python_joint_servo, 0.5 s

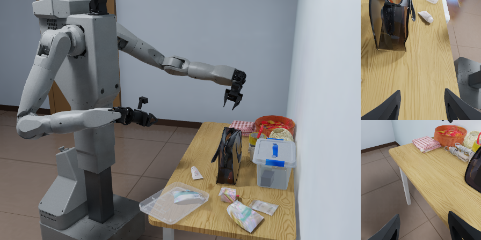R joints 6 -32 18 117 -13 -23 49, 432 -36 256, 26 90 -34, 96 -28 0, 55. L joints 44 42 -32 -49 11 10 93, 681 376 246, -1 -78 -63, -94 -20 26, 49. Torso joints -228. Base. Head 0 24. Camera 1436 -1530 907, -46 82 -34, 87 49 0
right.servo_j([0.108, -0.556, 0.309, 2.049, -0.218, -0.396, 0.863])
right.gripper.move(0.055)
left.servo_j([0.771, 0.732, -0.562, -0.864, 0.191, 0.175, 1.625])
left.gripper.move(0.049)
torso.move(-0.228)
base.move(0.000, 0.000, 0.000)
head.move(0.000, 0.427)

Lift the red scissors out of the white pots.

left.gripper.move(0.050)
base.move(0.023, -0.006, 0.011)
